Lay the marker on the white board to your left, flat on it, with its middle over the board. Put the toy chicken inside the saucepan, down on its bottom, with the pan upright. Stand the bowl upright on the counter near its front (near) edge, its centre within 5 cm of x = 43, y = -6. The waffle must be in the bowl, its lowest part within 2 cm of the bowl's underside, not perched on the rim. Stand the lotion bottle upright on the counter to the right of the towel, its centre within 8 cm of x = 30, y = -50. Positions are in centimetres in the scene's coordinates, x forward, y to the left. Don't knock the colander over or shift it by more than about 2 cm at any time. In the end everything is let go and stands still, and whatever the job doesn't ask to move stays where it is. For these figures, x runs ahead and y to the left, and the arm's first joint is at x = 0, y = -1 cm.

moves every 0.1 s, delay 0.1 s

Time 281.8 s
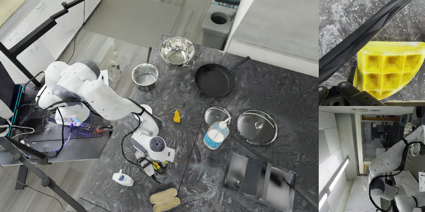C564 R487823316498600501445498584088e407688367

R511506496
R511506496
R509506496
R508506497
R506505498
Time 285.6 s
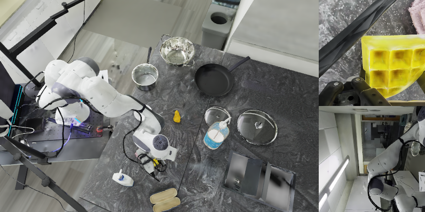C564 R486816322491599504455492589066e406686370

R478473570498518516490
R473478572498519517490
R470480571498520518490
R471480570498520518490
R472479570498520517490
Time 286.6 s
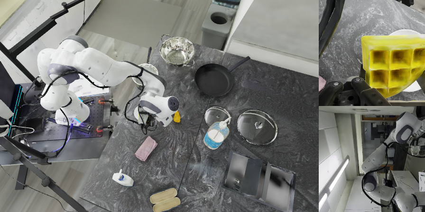C564 R466799379452586520506481598066e399676387

R488505546500519513490
R494512527500517512490
R501512511499512508490
R506511503499508504490
R509509500499505502490
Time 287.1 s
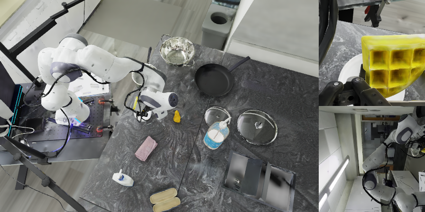C564 R459799395444578530526483595066e400676390

R511505499499504501490
R511504499499503500490
R511504499
R511504499
R510504499
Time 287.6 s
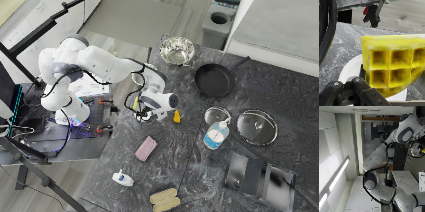C564 R459800395444577530529484594066e401677389

R507503499
R504502500
hold
hold
hold
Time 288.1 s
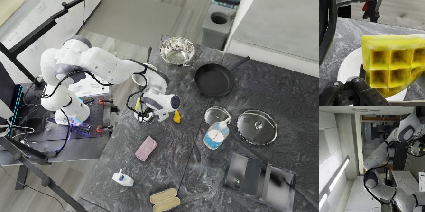C564 R461801394445577531530484594066e403679389

R499499501
R498499501
R498499500
R498499500
R498499500
R498499500
R498499500
R498499500
R498499500
R498499500
R498499500
R498499500
R499511499
R500523498
R501530497
R504536497
R505537498
R506536499
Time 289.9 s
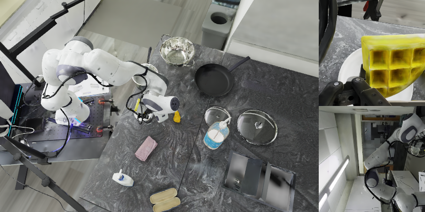C564 R460806394444577531530485594066e404680389

R506528499
R506520499
R507513499
R508509499502499497490
R508509499502499497490
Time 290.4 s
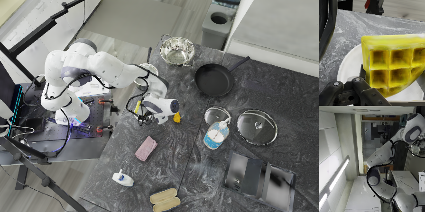C564 R460812394443576530531486594066e408683389

R508509499502499497490
R506508499
R504507499
R503504499
R503502500
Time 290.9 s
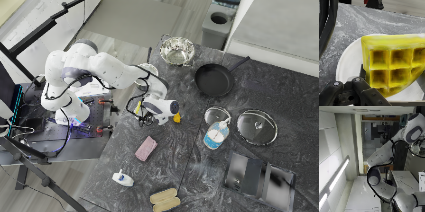C564 R461814394445577531530483594066e408683388

R502500500
R502499500
hold
hold
hold
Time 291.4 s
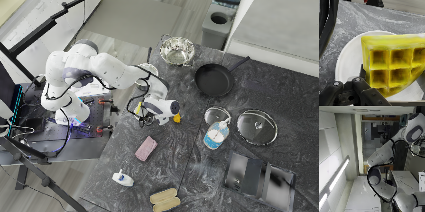C564 R462814394445577531530483594066e409684388

hold
hold
R499499500499500501517
R499499500499500501517
R499499500499500501517
R499499500499500501512
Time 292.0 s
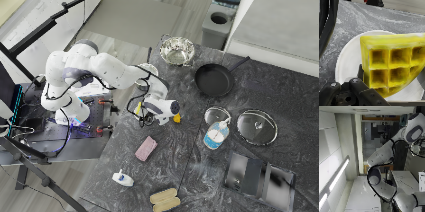C564 R462814394445577531530483594075e409684388

hold
hold
hold
hold
hold
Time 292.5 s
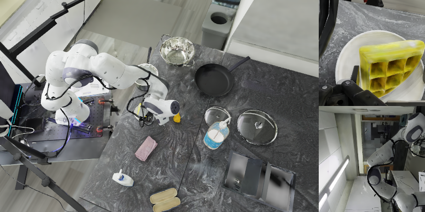C564 R462814394445577531530483594082e409684388

hold
R499500498
R499500498
R505487495
R510474492
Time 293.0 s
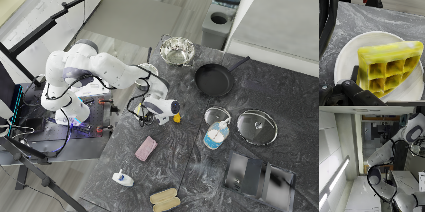C564 R462814394444577531530484594082e409683389

R516465489496506498500
R519461488492513496500
R526465489488522494500
R531468492485528493500
R547477494484531491500
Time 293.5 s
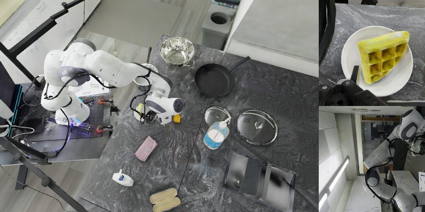C564 R469804390450581531542491590082e406681388

R562485496483533489500
R570492496483534489500
R573497496483534489500
R572504495483535490500
R571510494483535490500
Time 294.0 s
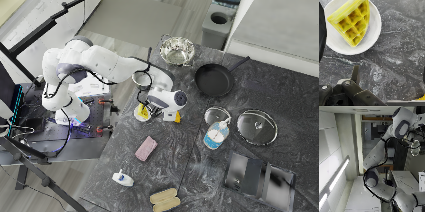C564 R491797388471592527574504567082e405680390

R564517493483534490495
R558522493483534490495
R546527493482534491495
R537530492481533491500
R525535492483529492500
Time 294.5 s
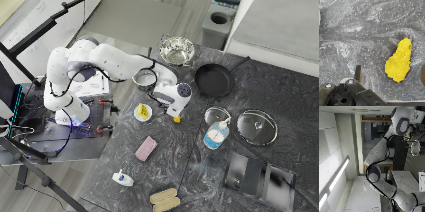C564 R511803387490599514596505527077e411685396

R517539493485524492500
R508541493490516494500
R502541492494509496500
R499536491496504497500
R499532491498502497500
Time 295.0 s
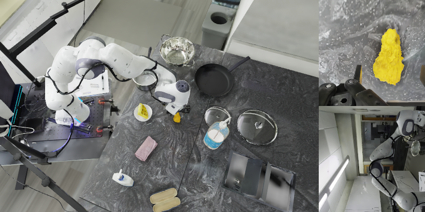C564 R516817387497600502600503503077e416691402

R500521494499501497500
R500511496500500497500
R500504497500500497500
R501500498501500497500
R501499498501500497500
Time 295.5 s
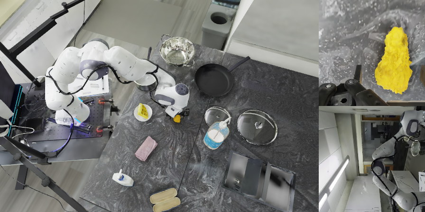C564 R516823385497600499600503502077e418694402

R501499498501500497500
hold
R498500499
R496500501
R496499502
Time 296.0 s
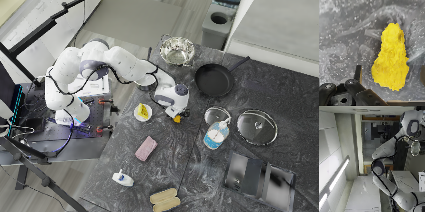C564 R517824384499600499600501501077e418694402

R497498503
R498497503
R499497502
R499498501
hold
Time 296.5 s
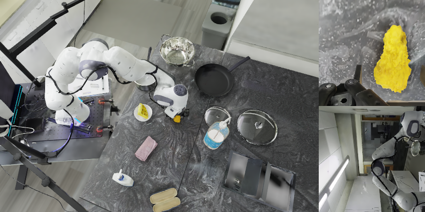C564 R516823385500600500600500502077e418694402

hold
hold
hold
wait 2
R501500500500500500460
R501500500500500500460
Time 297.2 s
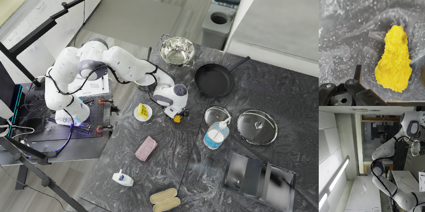C564 R516823385500600500600500502076e418693402

R501500500500500500460
R501500500500500500460
R501500500500500500460
R501501500500500500460
R501501500499500500460
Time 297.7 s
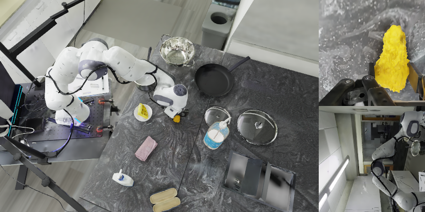C564 R516823385500600501600500502047e417693402

R501501500499500500460
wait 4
R500490500499498500490
R500479500499495500490
R491466512499485500490
R481455522499476500490
R463452540499472501490
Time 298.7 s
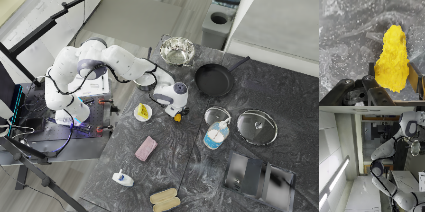C564 R517819387502600500600498509047e415691402

R447453554500470503490
R436456562500468503490
R431459564500466503490
R430461562499465503490
R431462559499465502490
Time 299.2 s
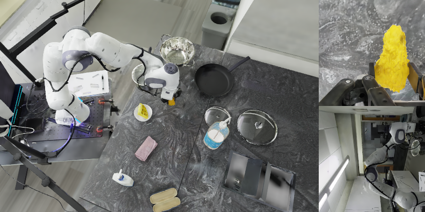C564 R502804412502600501586498550047e400677405

R432463557498465502490
R434463556498465502490
R435464555498466501490
R437464554498466501490
R439472552498466501490
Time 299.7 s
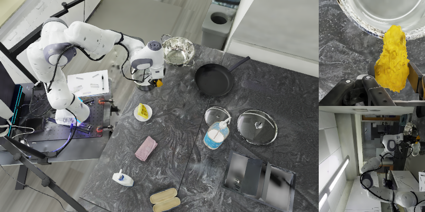C564 R482792438501600502557498582047e383668405

R442478549498465501490
R452494537498465501490
R463508525497466501490
R477517509497472500490
R489521499498478500490
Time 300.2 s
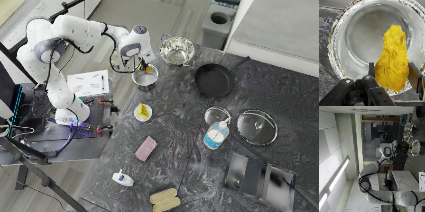C564 R465789456499600502521498598047e374665404

R498515495498486499490
R503510494498492499490
R505505495499496498490
R506502496499497498490
R505501496
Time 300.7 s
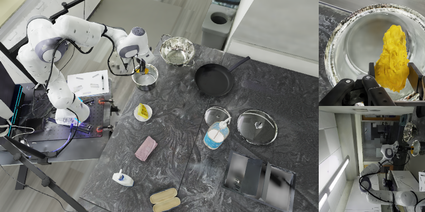C564 R463793456499600501507499600047e375666405

R505501495
R504501495
R503501496
R502501497
R502501498
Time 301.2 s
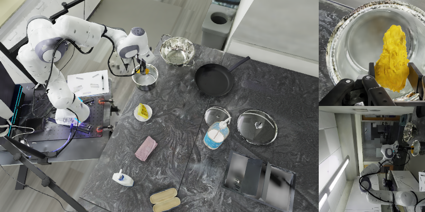C564 R463794455500600500505500600047e375666405

hold
hold
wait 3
R503512502
R506525503
R506542502
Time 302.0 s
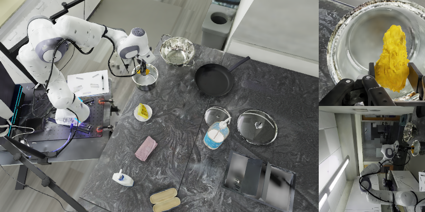C564 R464795455500600500505500600047e376666406

R504555501
R502557500
R501553500
R501541501
R501530501
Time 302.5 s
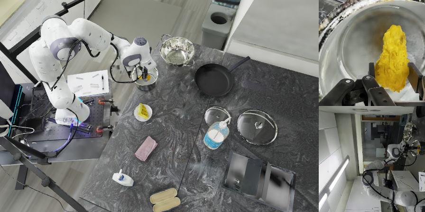C564 R465813455500600500505500600047e386671412

R502523502
R502519502
R502513502
R502507502
R503503502
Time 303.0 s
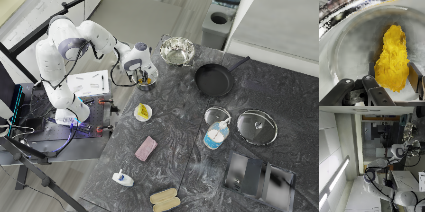C564 R465822455500600500505500600047e392674415

R503500502
R503499502
R503499502
R503499502
R502500502
hold
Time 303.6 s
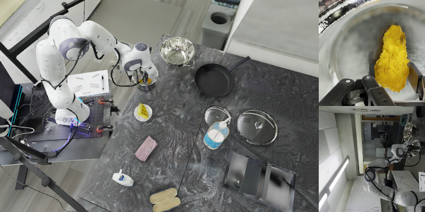C564 R465822455501600500505500600047e392675415

hold
hold
hold
hold
R498499501
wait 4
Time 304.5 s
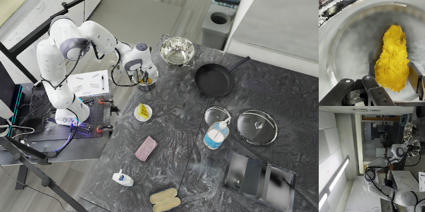C564 R466822456500600500505500600047e393675415

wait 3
R499499500500501501514
R499499500500501500511
R500499500500500500511
R500499500500500500506
hold
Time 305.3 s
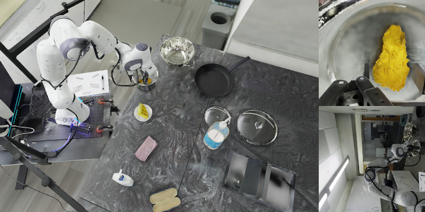C564 R465822456500600500505500600058e392675415

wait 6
R500486499
R500472499
R500452499
R499436499
R498427499
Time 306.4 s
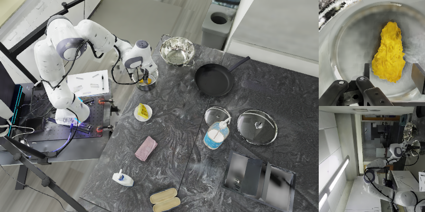C564 R466813456499600500506500600058e387672412

R497423498
R496423498500500499521
R496423497500500499520
R497436497500500499528
R498448497500500499519
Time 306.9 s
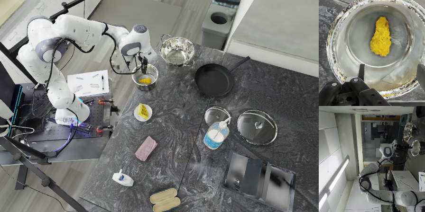C564 R466784456499600500505500600078e374665404

R499471498500500499510
R500488498
hold
R501504499
R502504499
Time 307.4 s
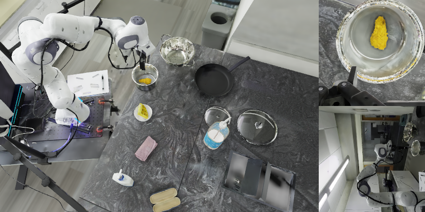C564 R465776456500600501505499600088e368664401

R502504499
R502504499
R502503499
R502502500
R502501500
R502500501
R502500501
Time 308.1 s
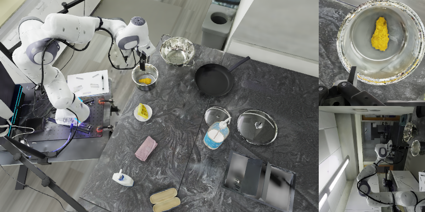C564 R465777455499600500505500600088e369664401

R502500500
R502500500
R502500500
R502500500
hold
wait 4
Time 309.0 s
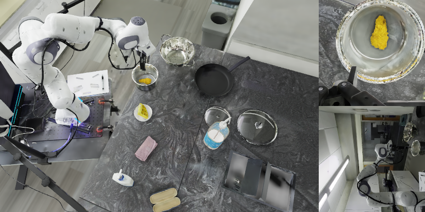C564 R465777456500600500505500600088e369664401

hold
hold
hold
hold
hold
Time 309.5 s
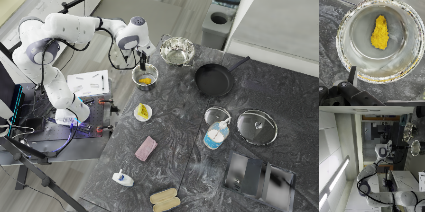C564 R465777456500600500505500600088e369664401

hold
hold
hold
hold
hold
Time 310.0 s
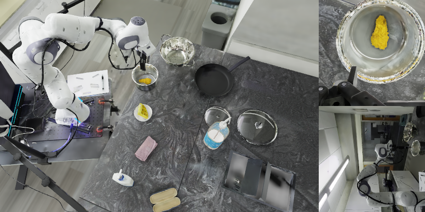C564 R465777456500600500505500600088e369664401

done
